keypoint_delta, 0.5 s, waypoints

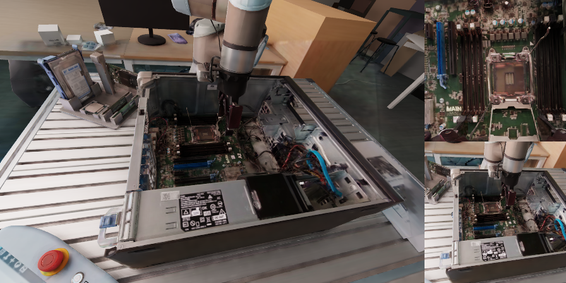R 79 335 366, 1 100 -8, -15 8 98, 87. Camera 410, 10 75 66, 99 -13 0

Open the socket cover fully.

R500500503501500498501501498
